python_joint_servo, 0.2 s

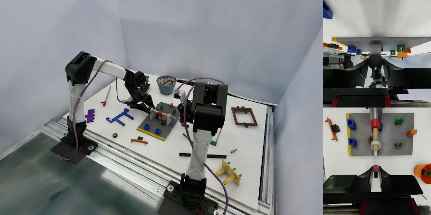R joints 14 104 72 -44 -44 -70, 333 -126 78, 1 72 -70, 100 -1 0, 18. L joints -19 109 73 -43 29 -110, 335 76 67, -1 -52 -85, 100 -1 0, 46. Camera -290 -340 692, 68 37 -63, 47 -88 -1
right.servo_j([0.237, 1.812, 1.254, -0.759, -0.767, -1.219])
right.gripper.move(0.018)
left.servo_j([-0.324, 1.908, 1.272, -0.756, 0.515, -1.925])
left.gripper.move(0.046)

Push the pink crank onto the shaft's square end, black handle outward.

right.servo_j([0.265, 1.823, 1.260, -0.731, -0.768, -1.184])
right.gripper.move(0.000)
left.gripper.move(0.001)
